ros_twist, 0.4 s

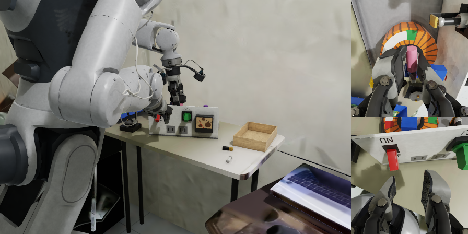R 270 -90 97, 71 32 -63, 41 -91 -1, 37. L 402 -62 108, 0 -19 -98, -87 -48 10, 13. Camera -517 -756 445, 75 58 -32, 61 -79 0

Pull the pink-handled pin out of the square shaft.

right_twist: {linear: {x: 0.000, y: 0.000, z: 0.000}, angular: {x: 0.00, y: 0.00, z: 0.00}}
right_gripper: {position: 0.036}
left_twist: {linear: {x: 0.018, y: -0.036, z: 0.000}, angular: {x: 0.00, y: 0.00, z: 0.00}}
left_gripper: {position: 0.000}
